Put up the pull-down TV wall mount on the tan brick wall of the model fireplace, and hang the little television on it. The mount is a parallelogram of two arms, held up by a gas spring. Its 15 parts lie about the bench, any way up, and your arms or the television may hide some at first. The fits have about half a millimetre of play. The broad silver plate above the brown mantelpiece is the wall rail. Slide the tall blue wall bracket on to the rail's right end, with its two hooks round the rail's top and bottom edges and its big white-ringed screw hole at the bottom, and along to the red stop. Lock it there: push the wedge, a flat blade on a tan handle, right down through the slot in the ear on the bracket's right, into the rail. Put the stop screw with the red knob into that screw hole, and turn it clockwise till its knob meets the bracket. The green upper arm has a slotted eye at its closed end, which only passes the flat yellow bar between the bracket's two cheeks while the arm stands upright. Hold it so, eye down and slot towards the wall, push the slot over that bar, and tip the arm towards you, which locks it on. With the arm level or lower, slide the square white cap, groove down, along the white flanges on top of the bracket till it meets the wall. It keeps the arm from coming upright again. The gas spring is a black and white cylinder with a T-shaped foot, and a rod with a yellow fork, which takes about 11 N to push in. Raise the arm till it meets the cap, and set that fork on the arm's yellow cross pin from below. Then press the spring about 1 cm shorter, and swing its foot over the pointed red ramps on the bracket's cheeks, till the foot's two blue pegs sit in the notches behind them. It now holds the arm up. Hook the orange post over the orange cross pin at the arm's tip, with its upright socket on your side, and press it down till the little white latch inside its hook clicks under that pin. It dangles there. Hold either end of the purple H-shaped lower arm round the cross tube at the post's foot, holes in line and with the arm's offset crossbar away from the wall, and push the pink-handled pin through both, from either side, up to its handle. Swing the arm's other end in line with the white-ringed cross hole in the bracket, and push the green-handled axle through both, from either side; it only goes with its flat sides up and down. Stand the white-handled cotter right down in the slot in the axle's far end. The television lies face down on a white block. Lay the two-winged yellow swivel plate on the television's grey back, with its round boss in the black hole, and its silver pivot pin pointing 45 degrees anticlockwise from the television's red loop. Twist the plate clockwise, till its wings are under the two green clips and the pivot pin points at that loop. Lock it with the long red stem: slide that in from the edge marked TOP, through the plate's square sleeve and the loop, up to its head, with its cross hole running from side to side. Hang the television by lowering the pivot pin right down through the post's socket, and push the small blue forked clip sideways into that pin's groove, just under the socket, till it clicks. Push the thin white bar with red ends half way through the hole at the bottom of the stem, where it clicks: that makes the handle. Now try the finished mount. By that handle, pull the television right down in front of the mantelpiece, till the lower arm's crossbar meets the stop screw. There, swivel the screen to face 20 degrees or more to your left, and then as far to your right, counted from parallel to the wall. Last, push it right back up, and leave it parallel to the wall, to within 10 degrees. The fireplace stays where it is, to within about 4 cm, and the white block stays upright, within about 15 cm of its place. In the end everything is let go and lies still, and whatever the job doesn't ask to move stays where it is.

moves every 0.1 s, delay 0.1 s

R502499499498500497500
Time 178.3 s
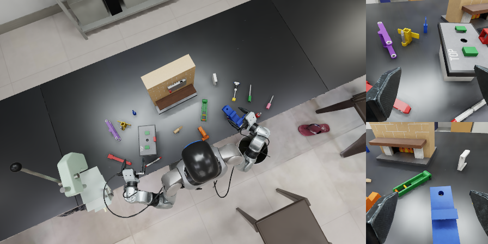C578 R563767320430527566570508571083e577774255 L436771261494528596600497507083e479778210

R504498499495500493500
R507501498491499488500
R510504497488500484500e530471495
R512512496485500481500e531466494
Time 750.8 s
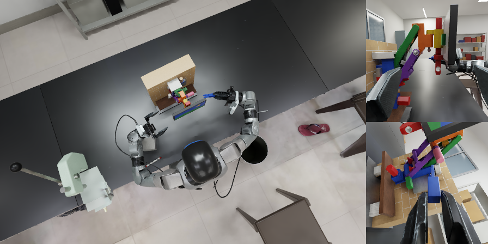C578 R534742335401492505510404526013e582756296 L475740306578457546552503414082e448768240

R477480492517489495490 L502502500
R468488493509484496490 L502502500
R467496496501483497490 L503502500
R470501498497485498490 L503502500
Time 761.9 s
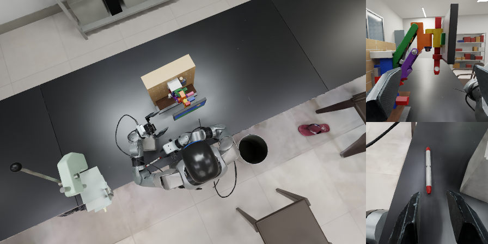C578 R470789266425551457450500587028e547772297 L475741306578457545551503414082e448768239

R500499496
R500498497
R500498498
R500498498
R500499498
R499499498e500501499
R499499498e499501498
Re499501499
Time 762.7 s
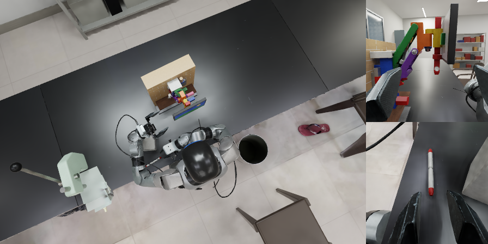C578 R470789265426550456449501586028e546772297 L475741306578457545551502414082e448768239

Re500501499
hold
hold
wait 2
R497503498499501501500
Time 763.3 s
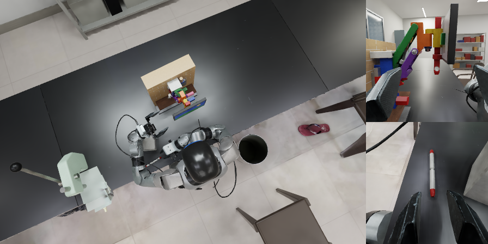C578 R470789265426550455449501586028e546772297 L475741306578457545551502414082e448768239

R494505497
R493507496
R494508496
R496506497
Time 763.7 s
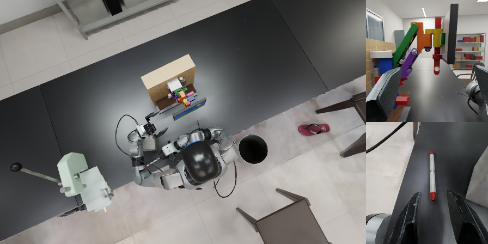C578 R469790264425549455449501586028e545773296 L475741306578457545551502414082e448768239

R496506498
R496506498
R496506497
R496506498
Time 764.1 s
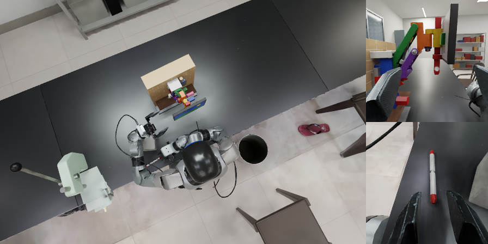C578 R467792263425549455449501586028e544774295 L475741306578457545551502414082e448768239

R497505498
R497505498
R497504498
R497504498
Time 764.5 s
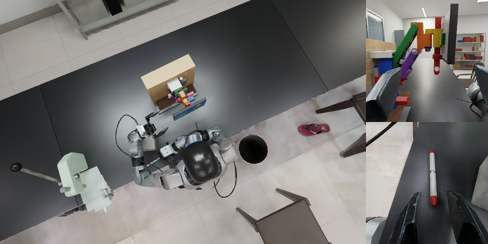C578 R466793262425549455449501586028e543774294 L475741306578457545551502414082e448768239

R497505498
R497505497
R497505497
R497505497
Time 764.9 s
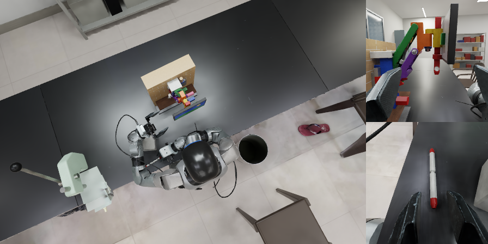C578 R465795262425549455449501586028e543774294 L475741306578457545551502414082e448768239

R497505498
R497505497
R498503498
R499502498500500500472
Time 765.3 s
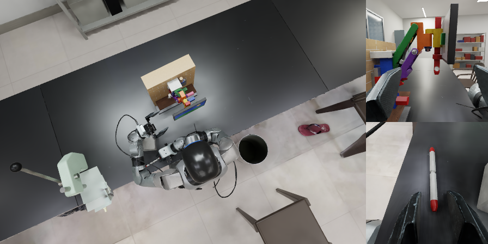C578 R464796261425549455449501586028e542774293 L475741306578457545551502414082e448768239

R499501499500500501472
R499501499500500501486
R500501499500499500494
R500501499500500500494
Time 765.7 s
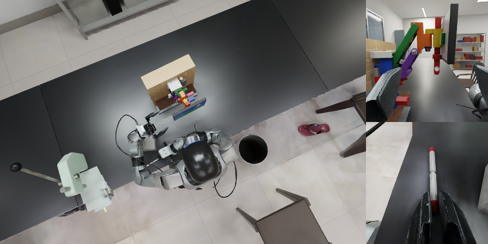C578 R464796261425549456449501586007e542775293 L475741306578457545551502414082e448768239

R500501499500500500494
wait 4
R500491498 L501499501500500504500
R499482497 L503498501501500507500
R503473503502499501494 L505497502502500513500
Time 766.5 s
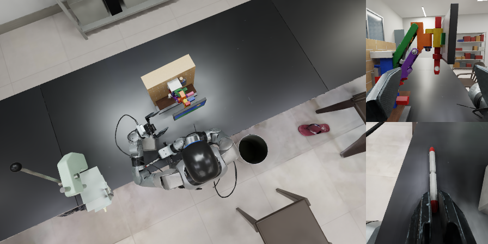C578 R464795261425549456449500586007e542774293 L475740306579459545551503414082e448767240

R506468510504498504494 L507496502503500516500
R515472526511495509494 L508496502503500518460
R520475536516493513494 L508497502503500518460
R524474541519490518494 L506497502503500516460
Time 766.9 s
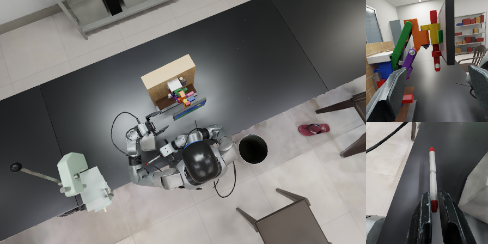C578 R467787267424549458447490584007e544771298 L477738307586473544549516414059e445763241

R522468538520488522494 L505498502503500514460
R525470536520487525494 L504498501502500510463
R528473535520488526494 L503499501502500509480
R533479532519489527494 L502499501501500506500
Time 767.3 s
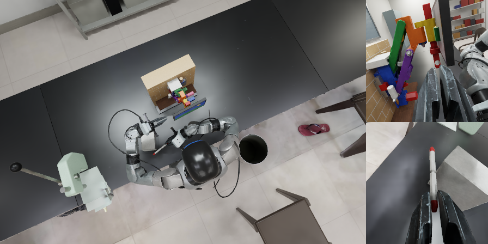C578 R477780281419541458443460572007e560764304 L479737307589485543545526415001e443759243

R537482531520490527494 L501499502501500504500
R540485531520492528494
R543486531520494528494
R545487534520498528494
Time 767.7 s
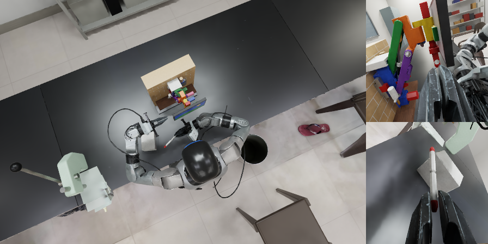C578 R490776291413524456453430554007e573761301 L480736307590488542544529415000e443758244

R547488536520501527494
R547489537521506524494
R547489538521510522494
R545489537521515519494
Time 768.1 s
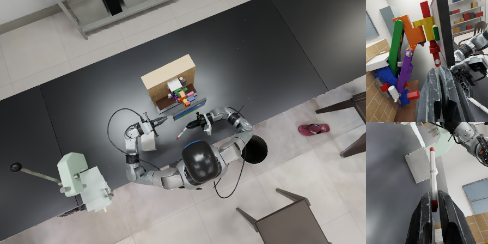C578 R505774302408506462479409536007e577762296 L480736308590488542544529415000e443758244

R544489537521518517494
R541489535522520513494
R538493533524520508494
R532489531525521508494
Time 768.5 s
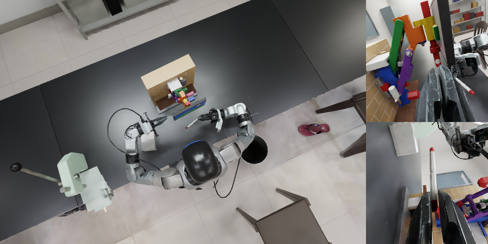C578 R519771314402494481504401514007e580763292 L479736308590488542544529415000e443758244

R531489531526521506494
R526482531528519506494e518488488
R522476530529517506494e516485493
R508465522530510509494
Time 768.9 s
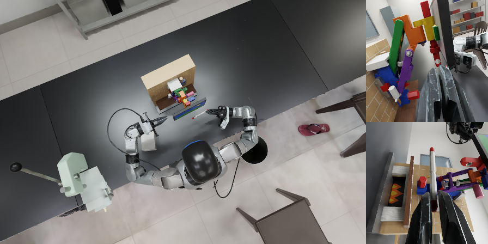C578 R530767324401488503511403479007e583764287 L479736308590488542544529415000e443758244

R495458514529504512494
R492456510527500513494
R493460508524498513494
R498468507519497511494
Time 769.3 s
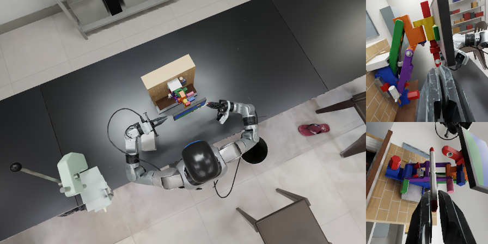C578 R527756328403475500522415453007e584762289 L479736308590488542544529415000e443758244

R501475506516496510494e499487515
R501483504512497507494e502487510
R499486503510499506494
R496489500505500506494
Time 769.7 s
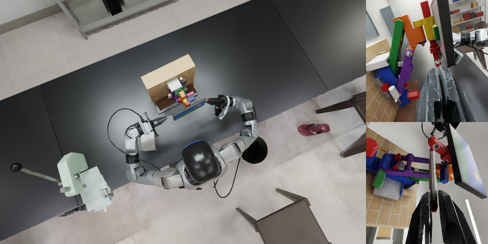C578 R526749330406467490532427440007e582760293 L479736308590488542544529415000e443758244

R496492499503500503494
R498494498
R500494500
R501494501
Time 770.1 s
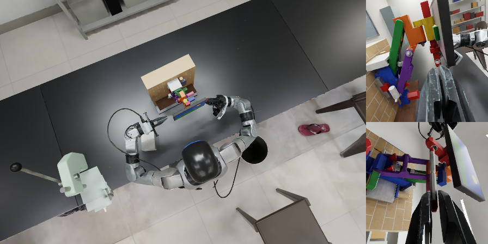C578 R524748329407465488535429438007e582760293 L479736308590488542544529415000e443758244

R502495502
R502494501
R502494501
R502494502
R502494502
R503494502e504494500
R503494502e504494500
R503494502
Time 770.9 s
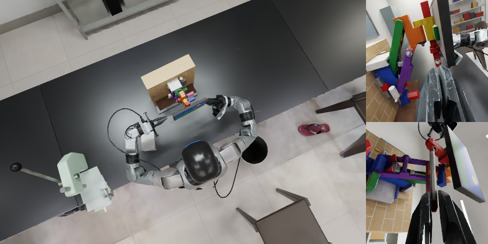C578 R524748329407465488535430438007e582760293 L479736308590488542544529415000e443758244

R503494502
R503495502
R503495503
R503494503
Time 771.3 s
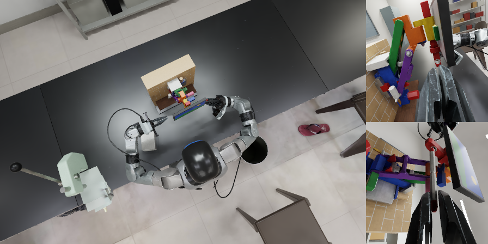C578 R524748329407464488535429438007e582759293 L479736308590488542544529415000e443758244

R503494503
R503494502
R503494502
R503494502 L506499502
R503494502 L512499505
R503494502 L517499507
R502495502 L519501508
R502496502 L517501506
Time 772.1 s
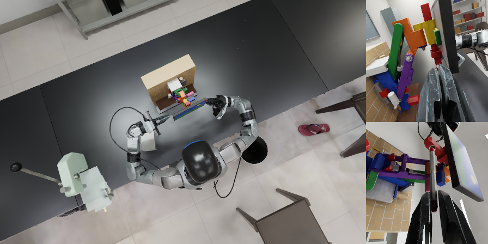C578 R524747329407464488535430438007e582759293 L483735310590487543544530415000e443758246

R501498502 L514502503
R501498502 L509502498
R501498501 L506502495
R501498501 L504502496
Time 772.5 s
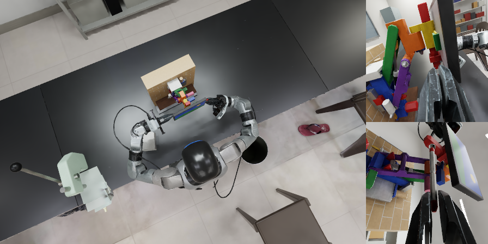C578 R524747329408464488535430438007e583759293 L487735310590488543544530415000e443758247

R501498501 L501501498
hold
hold
hold
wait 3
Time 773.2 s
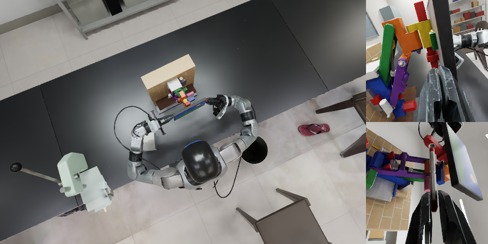C578 R524747329407464488535430438007e583759293 L488736310590489543544529415000e443758246

hold
hold
R499499501
R498498501502499500494
R498499501
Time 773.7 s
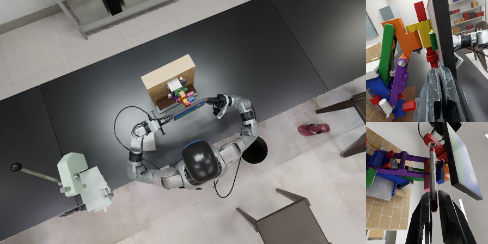C578 R524746329408464488536431437007e582759294 L488736310590489542544529415000e443758246

R499502500
R499504500
R499503499
R499504499
